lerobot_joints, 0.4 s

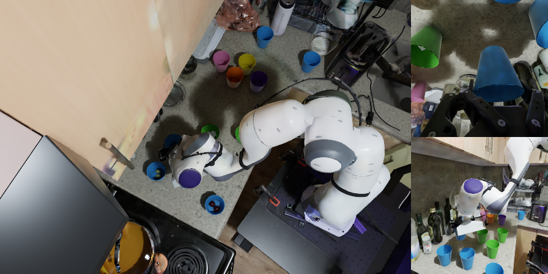R joints -13 24 38 -123 -81 138 115, 595 189 155, 51 -29 -81, 50 87 0, 78. Camera 285 389 1424, 17 -22 -96, -79 -61 0
{"j1.pos": -12.9, "j2.pos": 24.4, "j3.pos": 38.2, "j4.pos": -123.2, "j5.pos": -81.0, "j6.pos": 138.0, "j7.pos": 115.2, "grip.pos": 89}

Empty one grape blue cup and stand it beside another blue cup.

{"j1.pos": -14.6, "j2.pos": 20.5, "j3.pos": 39.3, "j4.pos": -126.5, "j5.pos": -77.9, "j6.pos": 139.4, "j7.pos": 113.5, "grip.pos": 44}
